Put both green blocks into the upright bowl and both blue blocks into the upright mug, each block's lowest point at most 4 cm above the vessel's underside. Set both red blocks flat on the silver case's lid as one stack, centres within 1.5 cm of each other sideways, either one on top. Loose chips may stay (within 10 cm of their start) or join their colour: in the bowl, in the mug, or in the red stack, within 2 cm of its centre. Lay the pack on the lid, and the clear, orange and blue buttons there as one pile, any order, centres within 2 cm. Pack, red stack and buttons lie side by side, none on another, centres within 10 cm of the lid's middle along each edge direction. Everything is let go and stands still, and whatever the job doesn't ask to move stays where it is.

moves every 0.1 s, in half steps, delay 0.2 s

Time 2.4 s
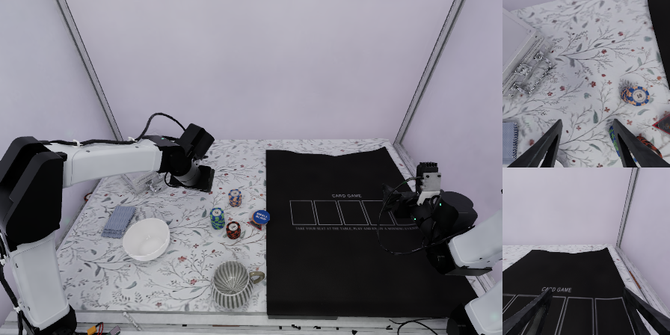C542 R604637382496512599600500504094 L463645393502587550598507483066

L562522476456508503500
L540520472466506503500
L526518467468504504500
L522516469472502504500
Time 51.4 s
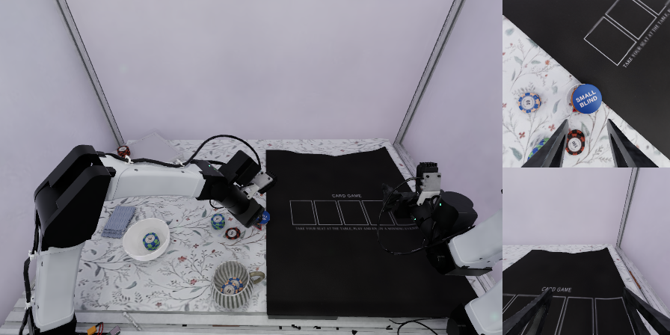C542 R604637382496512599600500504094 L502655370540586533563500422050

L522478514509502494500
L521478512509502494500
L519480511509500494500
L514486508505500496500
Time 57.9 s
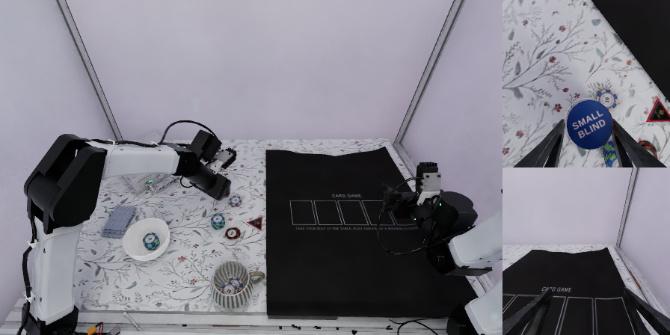C542 R604637382496512599600500504094 L472656399528586543582501443059

L451432551509486494490
L449436550508486496490
L441434558507484497490
L456438547507488497490
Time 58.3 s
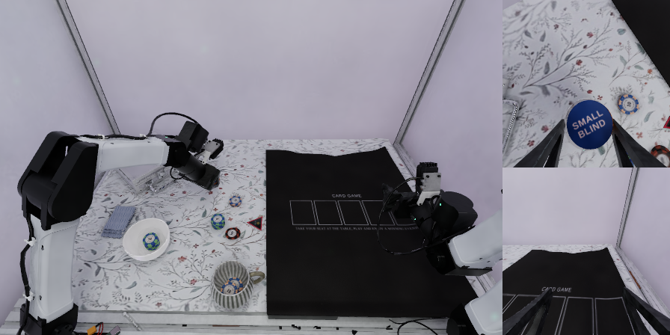C542 R604637382496512599600500504094 L464653406526585546586501449059

L449448550507486497490
L446464545503486500490
L436468550500482500490
L451472544500486500490
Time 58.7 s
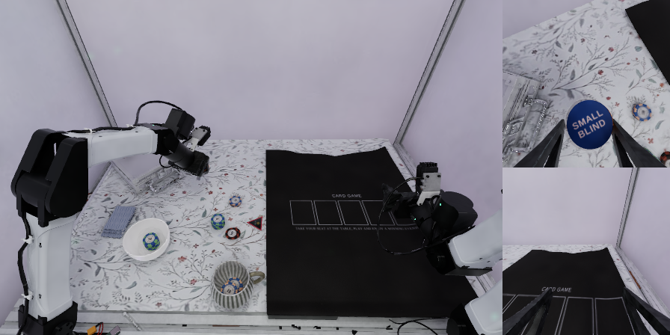C542 R604637382496512599600500504094 L455647414523583551590502457059

L447476546500484500490
L444480543499484502490
L438478551497482500490
L450478542500484500490
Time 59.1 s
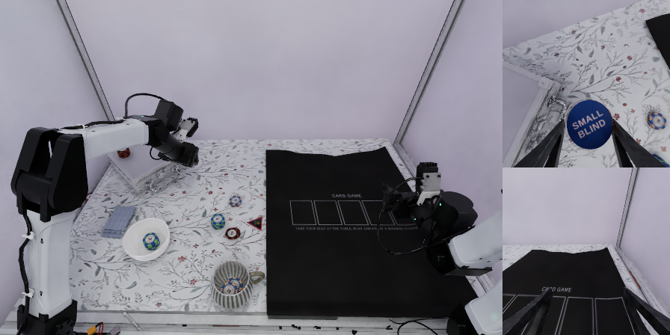C542 R604637382496512599600500504094 L446645421519583553593502464059

L441480544500482500490
L440482543498482499490
L434482554500480500490
L447484543500482500490
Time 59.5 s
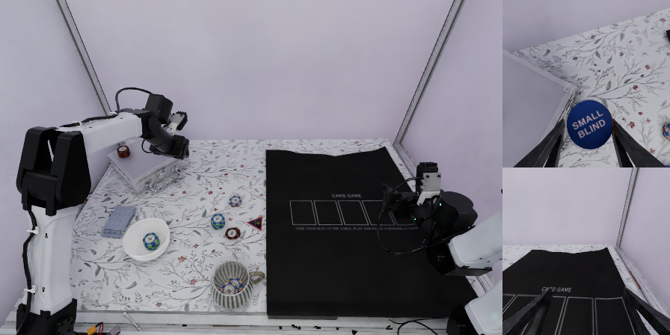C542 R604637382496512599600500504094 L436643430514583555596502473059

L442490539497482500490
L447492536497482500490
L458490534498484499490
L468508521498486499490
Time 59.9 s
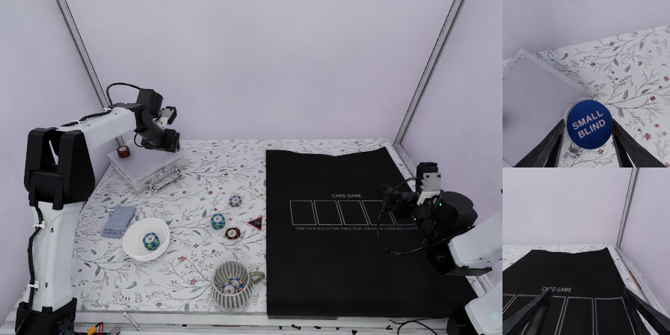C542 R604637382496512599600500504094 L427643437510583556598502479059

L476518510497488500490
L484524508500490500490
L490520510500492500490
L491522509500492500490
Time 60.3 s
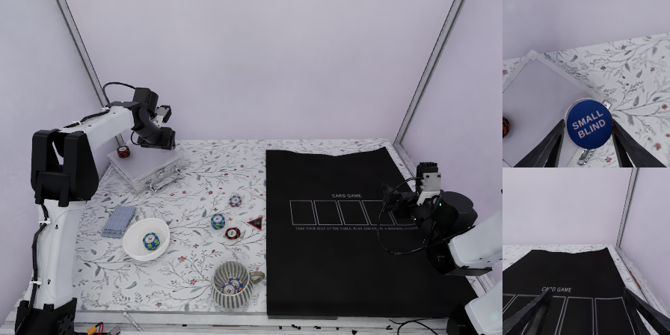C542 R604637382496512599600500504094 L424646439508583554598502482059

L493520510503492500490
L495516511503492500490
L496514509506494499490
L496510512506494499490
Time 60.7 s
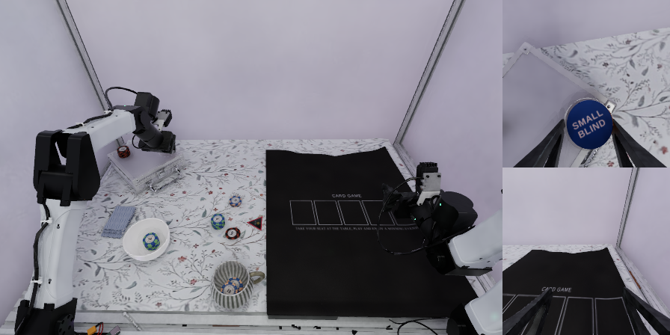C542 R604637382496512599600500504094 L424650438508584553598501483059

L496512509506494499490
L495504511506494499490
L496498512506494499490
L497498508504494501490
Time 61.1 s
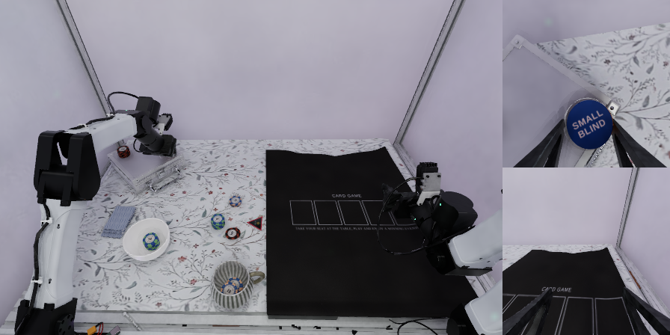C542 R604637382496512599600500504094 L423652439508584554599502483059

L498498506503494500490
L498498506503494500490
L496498505
L498498503
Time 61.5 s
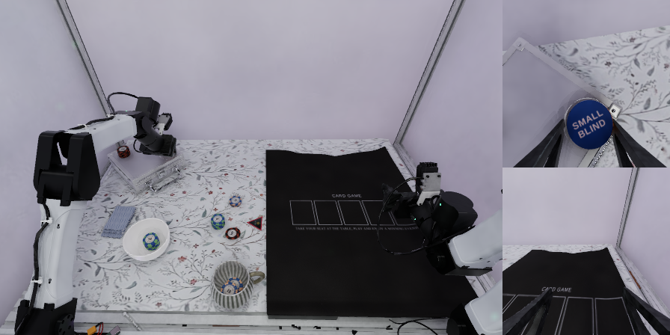C542 R604637382496512599600500504094 L423652439508584554599501484059

L499498504
hold
hold
hold
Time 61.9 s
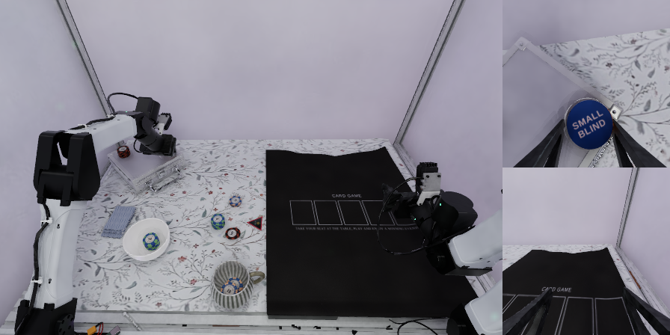C542 R604637382496512599600500504094 L423652440507583555599501486059

hold
hold
L502498501500502500516
L500498500500502500516
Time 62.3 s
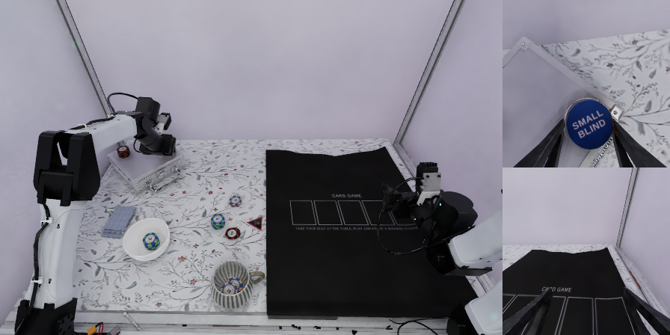C542 R604637382496512599600500504094 L423652440507583555599501486059

L502498501500500500513
hold
hold
hold
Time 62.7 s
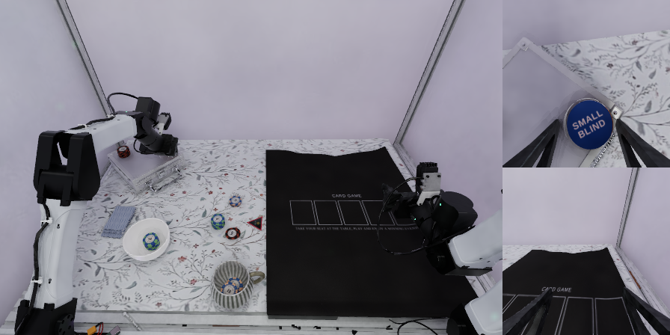C542 R604637382496512599600500504094 L423652440507583555599501486073

L497452500
L499406502
L495394489
L492410467494500501500
L480474426480500503500
L471500397476500502500
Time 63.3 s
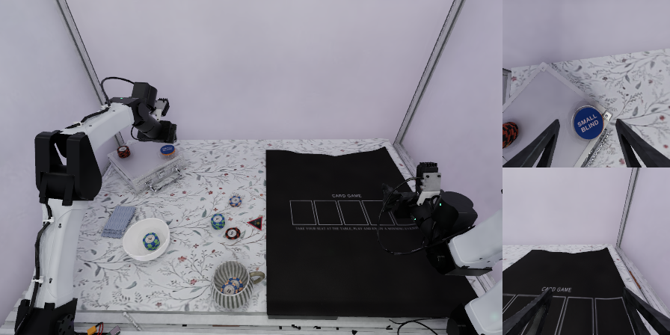C542 R604637382496512599600500504094 L423639443507581559599501486073

L462494389480498503500
L459482393487498501500
L461474407494498501500
L464484413497500500500
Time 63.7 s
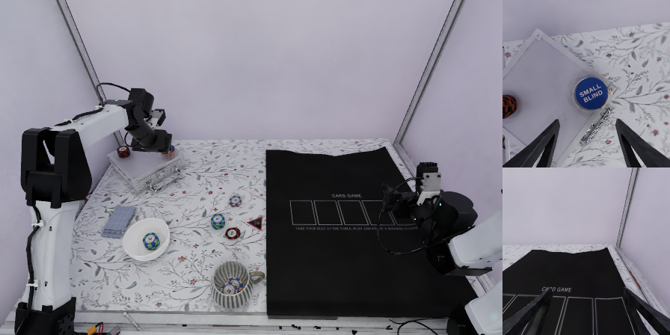C542 R604637382496512599600500504094 L418644426504588546599501488073

L476486438
L477492439499502502500
L476492438500502500500
L469500416494502501500
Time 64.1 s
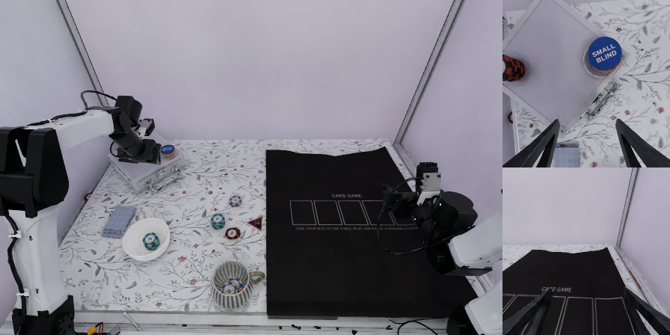C542 R604637382496512599600500504094 L414646416503590543599502490073

L474490434
L476488438498502499500
L478496432498504499500
L474510410493504500500
